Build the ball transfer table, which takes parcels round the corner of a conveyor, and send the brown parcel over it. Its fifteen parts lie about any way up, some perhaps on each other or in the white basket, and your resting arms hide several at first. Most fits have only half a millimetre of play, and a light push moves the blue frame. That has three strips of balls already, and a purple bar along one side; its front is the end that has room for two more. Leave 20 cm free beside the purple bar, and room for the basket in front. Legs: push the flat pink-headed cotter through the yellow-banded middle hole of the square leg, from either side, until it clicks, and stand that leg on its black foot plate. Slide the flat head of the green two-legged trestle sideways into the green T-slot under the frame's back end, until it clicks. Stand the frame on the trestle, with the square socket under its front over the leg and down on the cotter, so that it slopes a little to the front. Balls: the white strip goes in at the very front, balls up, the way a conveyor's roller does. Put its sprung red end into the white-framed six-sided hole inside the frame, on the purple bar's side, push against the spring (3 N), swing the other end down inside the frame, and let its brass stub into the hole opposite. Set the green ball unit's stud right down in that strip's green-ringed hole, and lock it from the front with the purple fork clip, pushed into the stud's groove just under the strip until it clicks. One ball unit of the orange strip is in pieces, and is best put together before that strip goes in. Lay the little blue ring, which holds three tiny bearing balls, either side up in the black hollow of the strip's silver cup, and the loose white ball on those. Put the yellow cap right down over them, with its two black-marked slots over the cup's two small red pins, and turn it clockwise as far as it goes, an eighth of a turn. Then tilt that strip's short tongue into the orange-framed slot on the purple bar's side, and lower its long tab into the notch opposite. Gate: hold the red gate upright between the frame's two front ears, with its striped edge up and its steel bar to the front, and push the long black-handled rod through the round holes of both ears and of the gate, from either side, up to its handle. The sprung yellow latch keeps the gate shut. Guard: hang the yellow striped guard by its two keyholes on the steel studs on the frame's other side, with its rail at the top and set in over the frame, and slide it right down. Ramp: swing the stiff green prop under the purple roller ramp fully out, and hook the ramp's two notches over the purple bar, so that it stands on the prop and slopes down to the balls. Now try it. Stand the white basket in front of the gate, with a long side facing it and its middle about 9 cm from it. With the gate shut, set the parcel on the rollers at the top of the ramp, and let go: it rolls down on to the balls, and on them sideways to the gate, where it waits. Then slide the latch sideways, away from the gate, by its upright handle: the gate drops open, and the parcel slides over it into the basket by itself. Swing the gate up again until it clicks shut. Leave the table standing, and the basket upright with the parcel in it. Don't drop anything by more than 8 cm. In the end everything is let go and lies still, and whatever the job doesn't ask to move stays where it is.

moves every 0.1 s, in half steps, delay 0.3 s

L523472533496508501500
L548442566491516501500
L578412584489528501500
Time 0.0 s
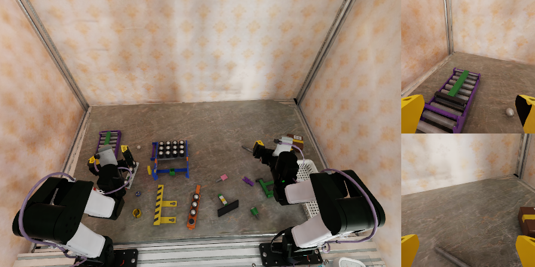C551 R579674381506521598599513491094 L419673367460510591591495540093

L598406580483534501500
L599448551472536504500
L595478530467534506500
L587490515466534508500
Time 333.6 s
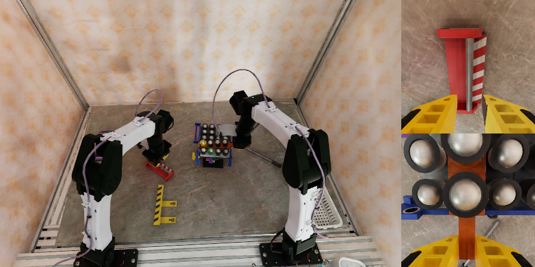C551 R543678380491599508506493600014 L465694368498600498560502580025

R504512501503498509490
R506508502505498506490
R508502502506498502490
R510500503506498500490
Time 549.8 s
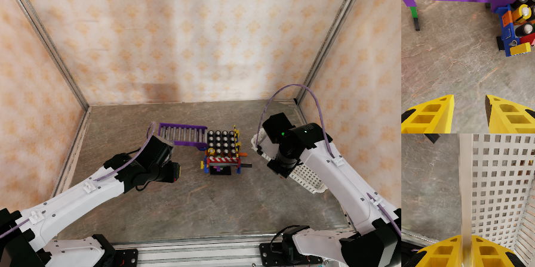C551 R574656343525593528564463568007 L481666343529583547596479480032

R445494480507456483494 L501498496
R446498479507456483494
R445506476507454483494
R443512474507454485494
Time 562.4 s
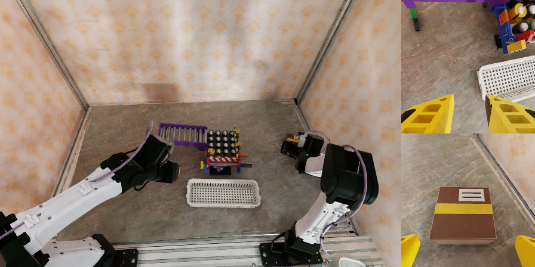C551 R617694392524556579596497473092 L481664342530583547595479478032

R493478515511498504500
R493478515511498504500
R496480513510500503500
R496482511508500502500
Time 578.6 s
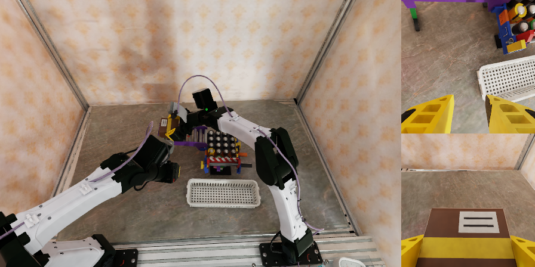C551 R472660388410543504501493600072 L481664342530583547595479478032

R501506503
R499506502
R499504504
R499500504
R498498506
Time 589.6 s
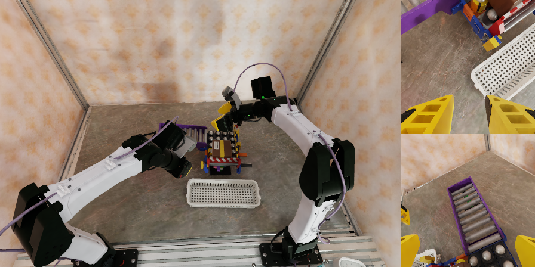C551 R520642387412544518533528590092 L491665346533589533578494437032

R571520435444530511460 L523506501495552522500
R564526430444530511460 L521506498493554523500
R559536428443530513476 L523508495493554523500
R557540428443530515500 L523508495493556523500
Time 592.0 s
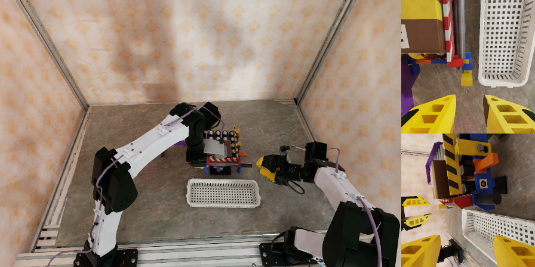C551 R560670349420545539545589492051 L506666353516599505498505400028

R493514481492502506500
R493514481492502506500
R493514481492502506500
R493514481492502506500
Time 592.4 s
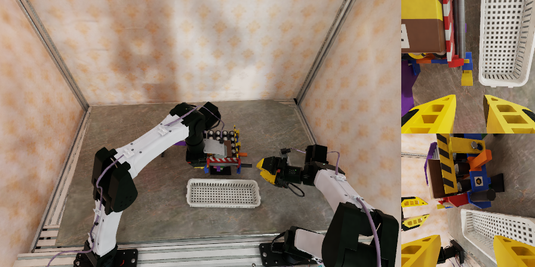C551 R560671349420544540544589490051 L506666353516599505498505400028

R494512486492502506500
R496506492
hold
hold
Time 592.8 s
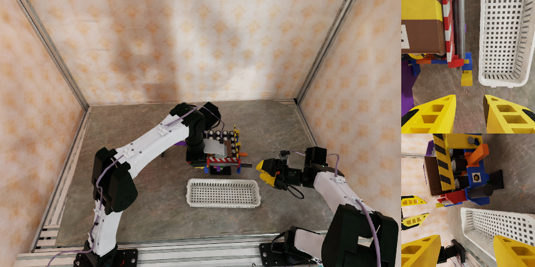C551 R559672347419544540543589487051 L506666353516599505498505400028

hold
hold
hold
L504514508501500498500
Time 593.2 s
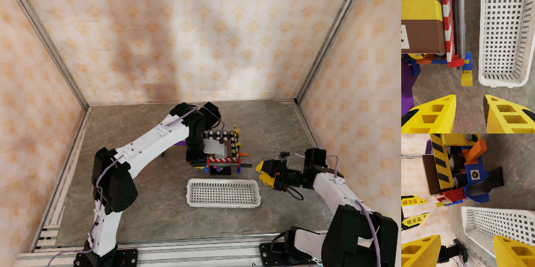C551 R559673347419544539541590486051 L506666353516599505498505400028

L505528510501498496500
L507534511
L504542508
L503536509
L504534508
L504532508
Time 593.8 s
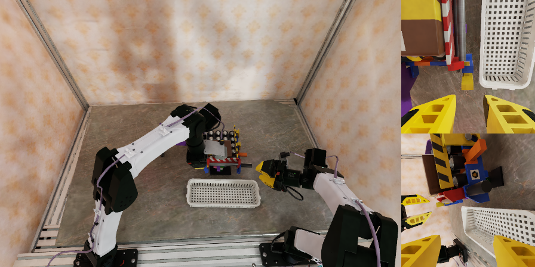C551 R559673346419544539541590486051 L507669354516599505498505400028

L505534506
L503536503
L501536503
L501530503
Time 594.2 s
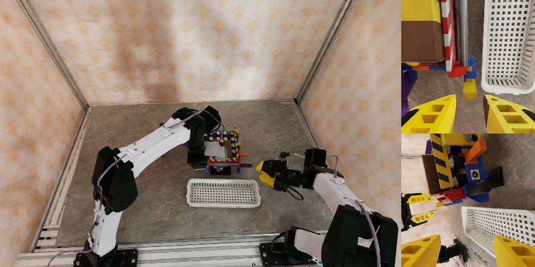C551 R559673346419544539541590486051 L507671354517598506498506400028

L501522503
L500520500
L498518499
L498518499
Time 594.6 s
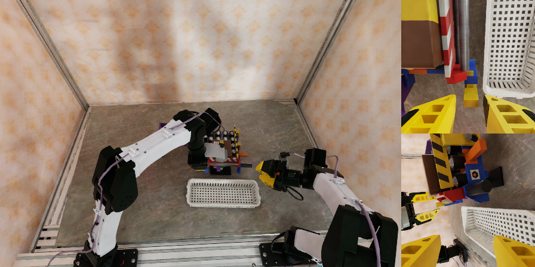C551 R559673346419544539541590486051 L508673355517598506498506400028

L499518497
L498514499
L500508500
L500504500
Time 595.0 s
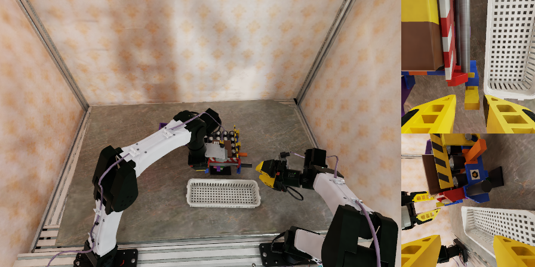C551 R559673346419544539541590486051 L508674355517598506498506400028

hold
L498502499500500500472
L500500500501500498472
L493492502503500499488
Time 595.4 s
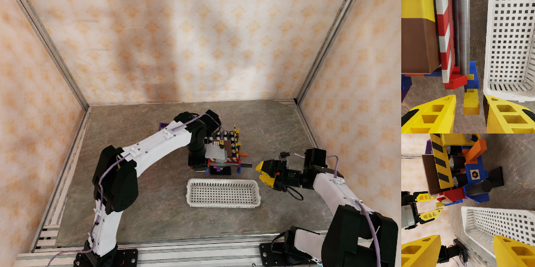C551 R559673346419544539541590486051 L508676355517598506499506400028

L489486503503500497488
L485490501503500497488
L483496501501500498490
L481498500
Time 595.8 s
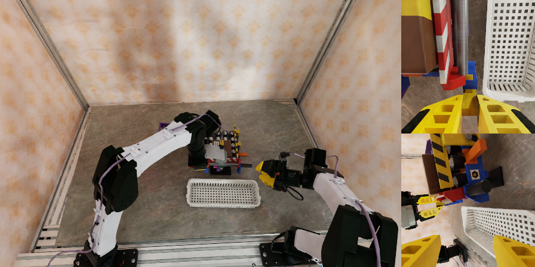C551 R559673346419544539541590486051 L508676355517598505499506400013

L483496501
L483496501
L483496501
L483496501
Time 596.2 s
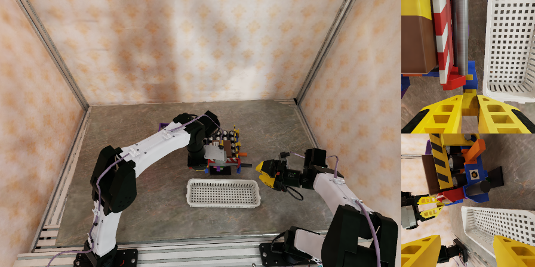C551 R559673346419544539541590486051 L507676354518598506499506400013

L483496501
L487496500
L489496501
L494496500
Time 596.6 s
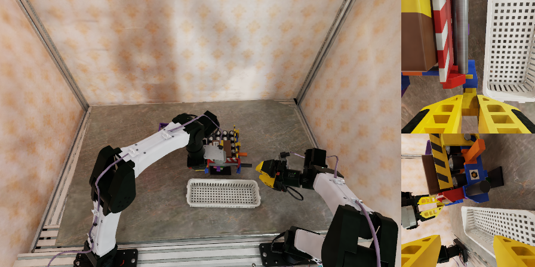C551 R559673346419544539541590486051 L507676354518598506499506400013

L496496501
L497496501
L499496502
L499496502
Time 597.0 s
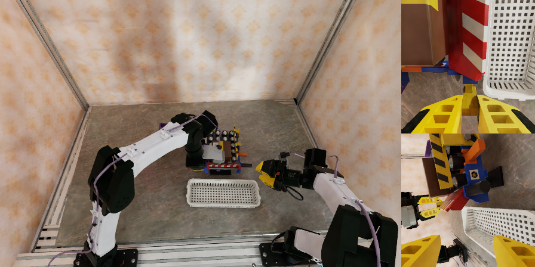C551 R559673346419544539541590486051 L506676355518598506499506400013

L499496502
L499496502
L499496502
L499496502
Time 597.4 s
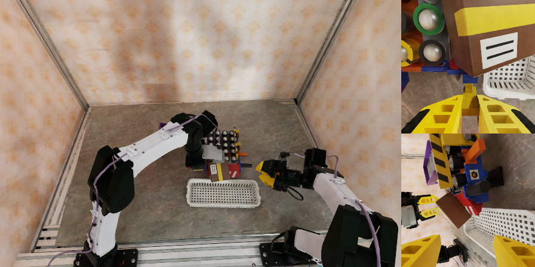C551 R559673346419544539541590486051 L506676355518598506499506400013

L499496502
L499496502
L499496502
L499496502
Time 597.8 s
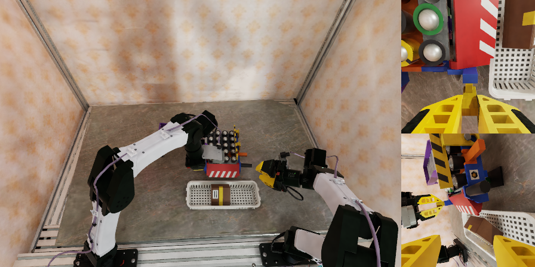C551 R559673346419544539541590486051 L506676355518598506498506400013

L499496502
L499496502
L499496502
L500496500
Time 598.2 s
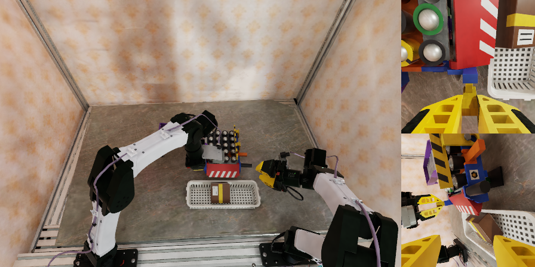C551 R559673346419544539541590486051 L506676355518598506498506400013

hold
hold
hold
hold
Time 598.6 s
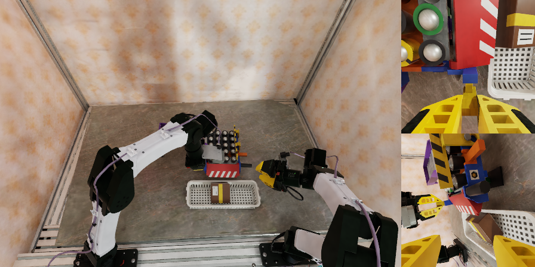C551 R559673346419544539541590486051 L506676355518598506498506400013

hold
hold
hold
hold
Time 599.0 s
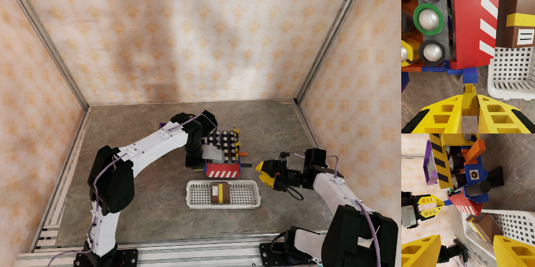C551 R559673346419544539541590486051 L506676355518598506498506400013

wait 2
R481508500501498498500 L506498500
R466514502 L509498499
R459518504 L513498498499500502490
R474510510 L513498498
R484508518506508495500 L513498498
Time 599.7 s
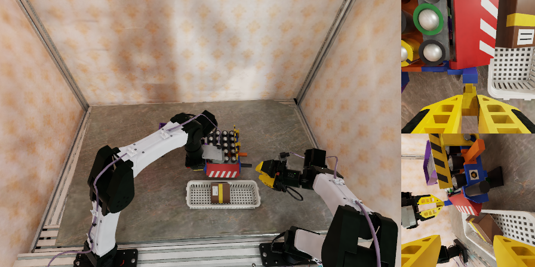C551 R557674345418543538541590486051 L506676355518598506498506400013

R485506520506508495500 L515498499
R482508515506506495500 L517500499
R486504519506506495500 L515500499
R488504517506506495500 L513500500
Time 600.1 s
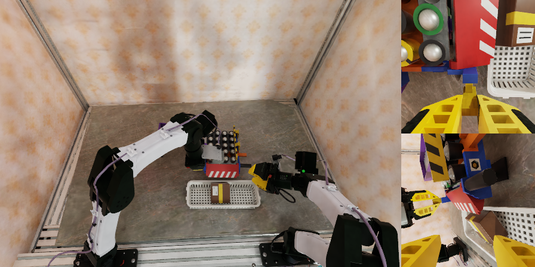C551 R552676345418543537541590485051 L505676354517598505498506400013

R488504517506506495500 L510502501
R486504517506506495500 L508502501
R491502516506506495500 L506502502
R497500516508506496500 L504500501
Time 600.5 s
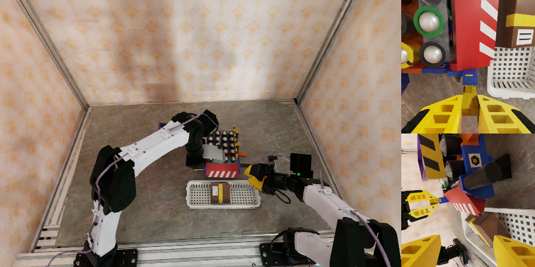C551 R549677345418543537541590485051 L506676355517598505498506400013

R501498515508504496500
R502498513508504496500
R500498513506502495500
R501498511506502495500
